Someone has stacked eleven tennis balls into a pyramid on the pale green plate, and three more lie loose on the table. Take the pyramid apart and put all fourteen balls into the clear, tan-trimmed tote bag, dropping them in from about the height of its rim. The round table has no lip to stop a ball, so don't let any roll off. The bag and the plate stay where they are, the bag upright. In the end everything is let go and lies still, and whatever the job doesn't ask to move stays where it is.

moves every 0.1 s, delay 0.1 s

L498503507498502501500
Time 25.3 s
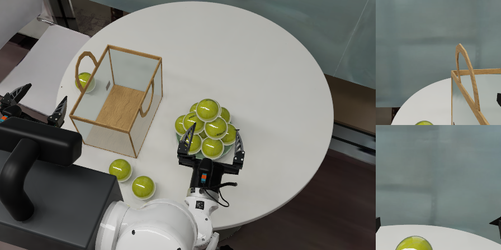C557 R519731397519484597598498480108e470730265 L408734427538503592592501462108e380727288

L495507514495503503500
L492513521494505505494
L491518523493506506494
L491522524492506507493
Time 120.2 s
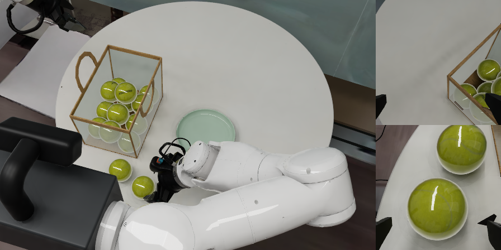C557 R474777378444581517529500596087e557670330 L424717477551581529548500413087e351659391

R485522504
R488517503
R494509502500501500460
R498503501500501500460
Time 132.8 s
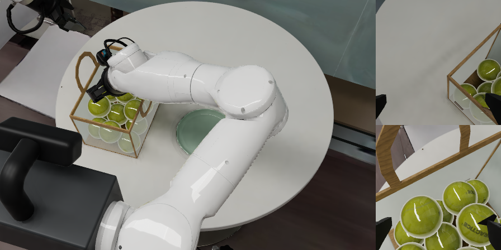C557 R446738434461581544575500567088e531656361 L424717477551581529548500413087e351659391

R522482486
R506495495
R500501498
hold
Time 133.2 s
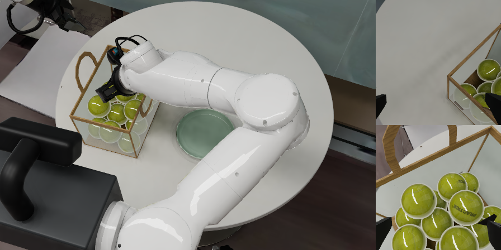C557 R453732430460580544575500566088e538652354 L424717477551581529548500413087e351659391

hold
R507489492
R514478484
R520466479
R522461475
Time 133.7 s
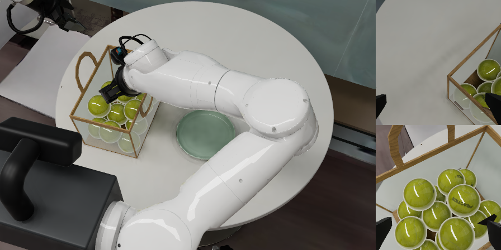C557 R457726426461581544575500566088e541650349 L424717477551581529548500413087e351659391

R520463478
R516469482
R508483490
R502494498
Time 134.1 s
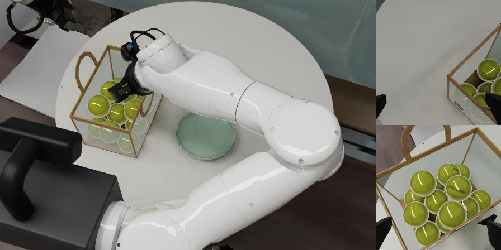C557 R465714418461581544575500567088e548646336 L424717477551581529548500413087e351659391

hold
hold
hold
hold
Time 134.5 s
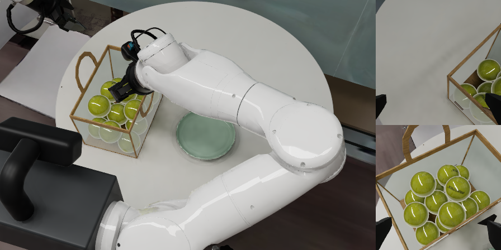C557 R465713417461581544575500567088e548646335 L424717477551581529548500413087e351659391

hold
hold
hold
hold
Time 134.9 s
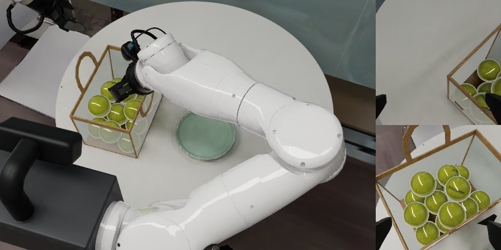C557 R465713417460581544575500567088e548646335 L424717477551581529548500413087e351659391

hold
hold
hold
hold
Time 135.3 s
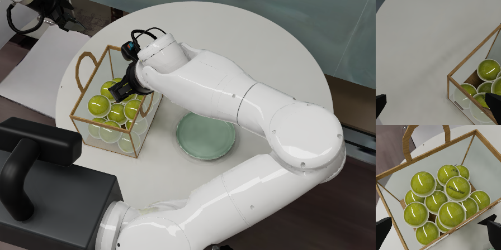C557 R465713417460581544575500567088e548646335 L424717477551581529548500413087e351659391

done
